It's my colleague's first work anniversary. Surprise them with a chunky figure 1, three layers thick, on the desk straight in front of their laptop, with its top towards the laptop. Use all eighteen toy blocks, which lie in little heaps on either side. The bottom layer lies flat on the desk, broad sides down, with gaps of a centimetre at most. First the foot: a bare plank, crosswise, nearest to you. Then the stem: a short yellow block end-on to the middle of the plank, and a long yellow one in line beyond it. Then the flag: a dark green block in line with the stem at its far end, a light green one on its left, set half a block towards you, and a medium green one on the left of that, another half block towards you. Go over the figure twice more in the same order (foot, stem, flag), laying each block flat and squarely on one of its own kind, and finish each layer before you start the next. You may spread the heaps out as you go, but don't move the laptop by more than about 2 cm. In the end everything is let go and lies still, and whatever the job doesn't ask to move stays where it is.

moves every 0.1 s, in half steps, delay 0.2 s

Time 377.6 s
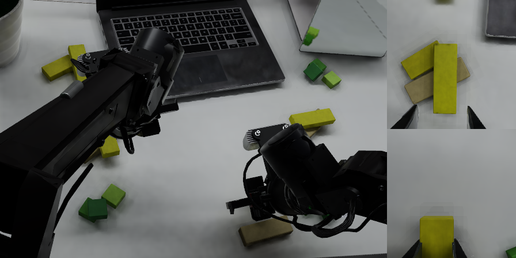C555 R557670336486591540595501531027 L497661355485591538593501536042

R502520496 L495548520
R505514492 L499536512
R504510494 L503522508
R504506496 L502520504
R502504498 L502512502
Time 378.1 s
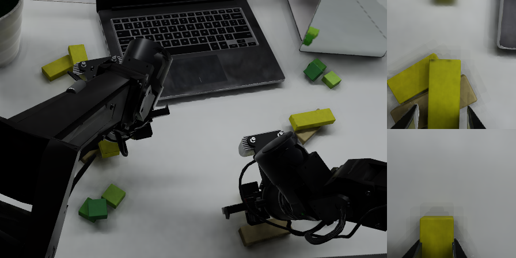C555 R558674336486591540595501530027 L496671359484591539593501537042

R502504496 L502504500
R504504496500500498516 L502500500500502498473
R504504496500500498516 L502502500500502498473
R502502498500500500511 L502502500500502498485
L502500500500502498489
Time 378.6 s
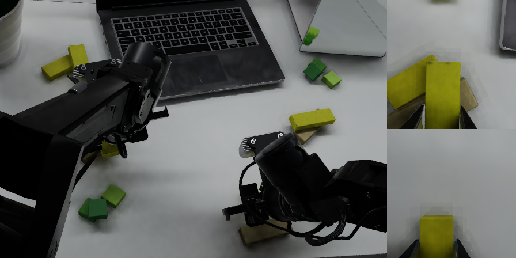C555 R558674335487591540595500530040 L496672359484591539593501537027

L502502498500502498489
L502502498500502498489
L502500500
L502500500
hold
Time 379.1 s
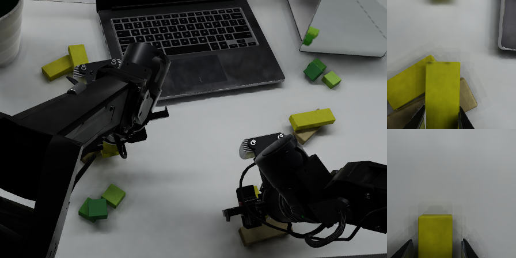C555 R558675335487591540595500530041 L496672359485591539593500536027

R500482500
R500468498
R508452499502498500500 L500484498
R516446495504494500500 L500466498
R555452490514482503500 L516456495
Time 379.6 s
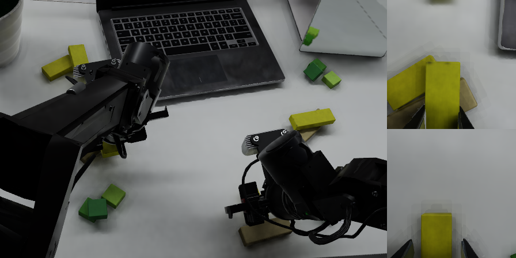C555 R559669335486590541595501530041 L496672359486591539593500535027

R589460487521472508500 L534452499
R613470488529462510500 L575466490
R613472488537456515500 L603478486502500502490
R607482488535454517500 L622494481
R597488487533454516500 L624500481
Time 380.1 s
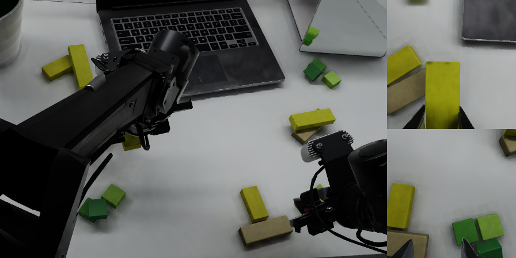C555 R581660331470580551588502548041 L510663357488591540595498532027

R561500491523464514500 L621502485500496504490
R529508492515472509500 L621504485
R506506496510482505500 L609510484502498504490
R496500500506490502500 L601514486
R494498502 L567516493502496506490
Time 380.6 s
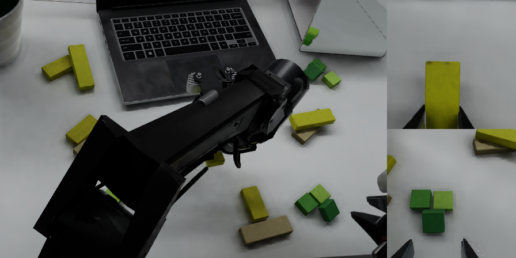C555 R597661329452568555576501565041 L543665353490592539595498530027

R496498502 L534516497502496506490
R496500500 L504508500502496506490
R494500500 L494498506504496504490
L492494505504496504490
L494494506504496504490
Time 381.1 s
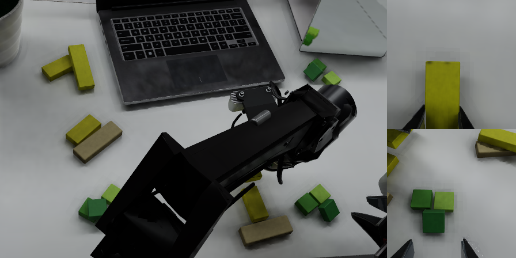C555 R597661329450567555575501566041 L554669351489592538596499530027

L492496505504496504490
L492496503504496504490
L494498502
hold
hold
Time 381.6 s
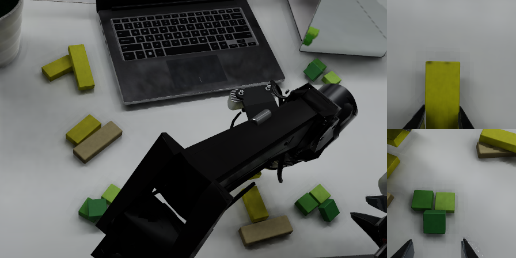C555 R596661330450567555575501567041 L553668352487591539595500531027

hold
hold
L500510502
L498522502
L498530502
L500532504
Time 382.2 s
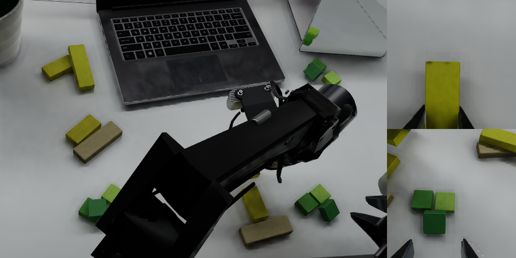C555 R596661330450567555575501567041 L553670352486591539595501532027

R492510503 L502522504
R483520507 L502516504
R473540514 L502510500
R466556522 L504508498
R474548520 L502506498
